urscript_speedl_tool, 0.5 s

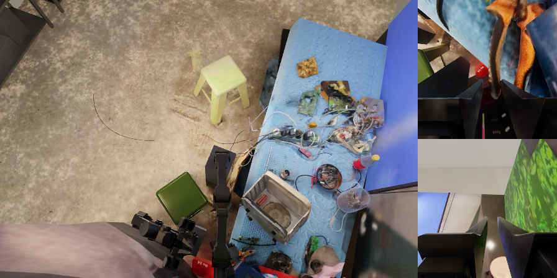R -63 1057 -83, 64 -73 -26, -37 1 -93, 15. L 75 1564 -164, 14 98 -15, 37 -19 -91, 27. Camera 1578, 0 96 29, 100 0 0

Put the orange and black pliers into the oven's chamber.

speedl(in_tool([0.000, 0.000, 0.000, 0.00, 0.00, 0.00]), a=5) # right
rq_move(211) # right
speedl(in_tool([0.000, 0.001, 0.000, 0.00, -0.01, 0.00]), a=5) # left
rq_move(216) # left
